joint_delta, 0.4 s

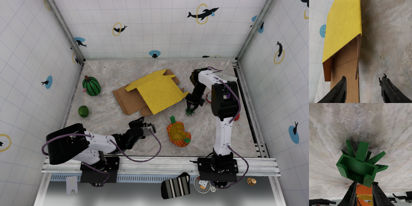R joints 14 125 92 -80 -18 36, 300 -187 48, -42 23 -87, -47 -88 -1, 18. L joints -65 79 13 32 -37 40, 222 84 70, 83 -33 -44, -53 -28 -80, 39. Camera -165 -14 946, 50 4 -87, 2 -100 -3

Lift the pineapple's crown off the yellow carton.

R497436494485559535493 L500500500500500500499
